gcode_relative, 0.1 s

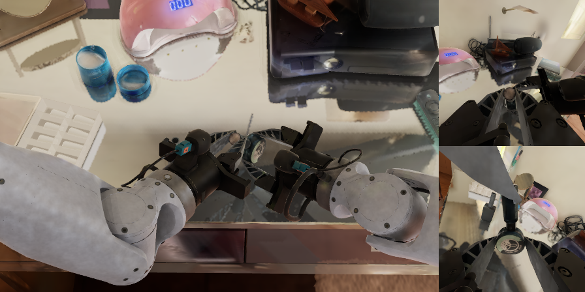R 441 -21 62, 59 70 -39, 80 -44 41, 44. L 422 4 121, 76 -52 -38, -52 -85 12, 18. Camera 0 4 870, 48 3 -88, 2 -100 -2

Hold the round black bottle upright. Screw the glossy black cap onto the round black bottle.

T1 G91 G1 X0.0 Y0.0 Z0.0 A0.0 B0.0 C0.0 S0.0
T2 G91 G1 X1.0 Y-0.8 Z-2.6 A0.0 B0.0 C0.0 S0.0
